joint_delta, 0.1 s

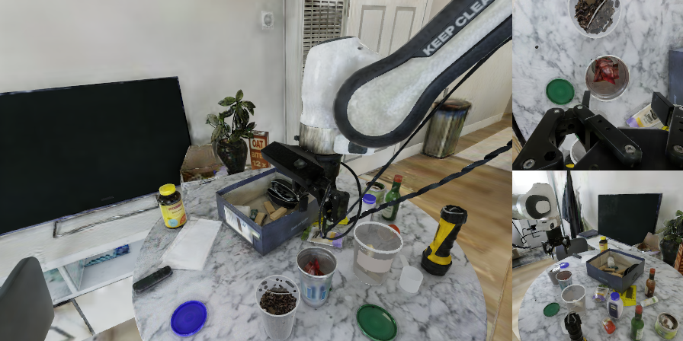R joints 29 1 -11 -137 2 141 121, 475 162 250, 2 3 -100, 97 -25 1, 76. Camera 229 528 591, 68 -58 -45, -66 -75 -5

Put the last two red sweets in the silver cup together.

R500485501509475462530513
